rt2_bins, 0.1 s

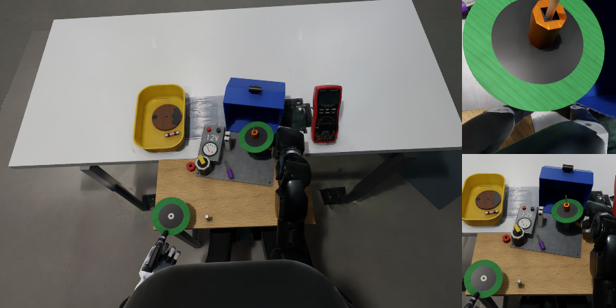R 531 -115 56, 25 29 -92, 95 -24 18, 0, tips -6 97 165, -6 127 173, -16 96 119, -34 97 119, -51 98 109. L 283 199 64, 86 -43 29, 38 13 -92, 2, tips -13 103 167, -14 135 174, 1 103 122, 22 107 121, 38 109 117. Camera 154 -11 853, 40 3 -91, -2 -100 -5

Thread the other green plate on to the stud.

0 128 128 128 128 128 128 255 128 128 128 128 128 128 128 128 128 128 128 128 128 128 128 128 127 134 138 117 127 255 128 128 128 128 128 128 128 128 128 128 128 128 128 128 128
